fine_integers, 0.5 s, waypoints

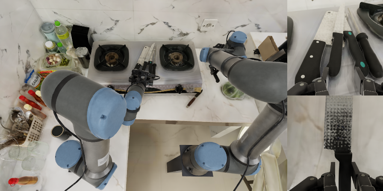R 554 -490 59, 0 0 -100, 25 -97 0, 26. L 460 -8 140, 83 -16 -54, -19 -98 0, 43. Camera -87 -3 941, 46 -1 -89, 1 -100 2
55427,-49032,5875,31146,4005,51,2638,46009,-812,14045,26701,-2552,14612,4315

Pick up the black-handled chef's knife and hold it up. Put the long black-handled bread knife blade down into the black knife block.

55423,-49036,5869,31144,4003,68,0,48350,-532,15831,27388,-4331,13783,3263
